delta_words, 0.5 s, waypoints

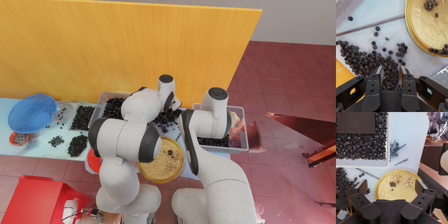R 176 857 399, -2 100 0, -7 0 -100, 85. L 3 1018 600, 1 100 -2, -72 0 -69, 30. Camera 1178, 1 86 52, 100 -1 0

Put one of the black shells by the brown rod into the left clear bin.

L right 89 down 94 near 9 tipaway 1 cw 13 tipleft 1 open 1
